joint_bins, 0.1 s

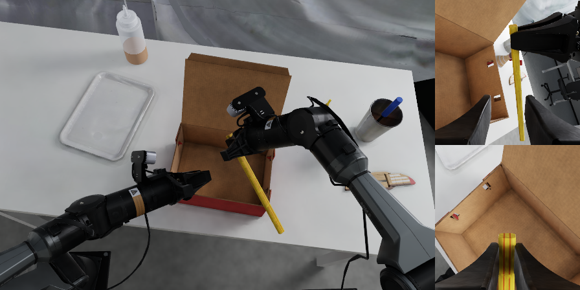R joints 24 97 -79 24 53 -20, 307 -10 210, 19 50 -84, 72 -66 -23, 13. L joints -39 62 -23 47 -22 -102, 219 51 201, 57 -76 -31, -25 -52 82, 31. Camera -2 14 851, 42 2 -91, 14 -99 5

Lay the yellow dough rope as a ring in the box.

132 130 123 126 126 139 0 128 128 128 128 128 128 81
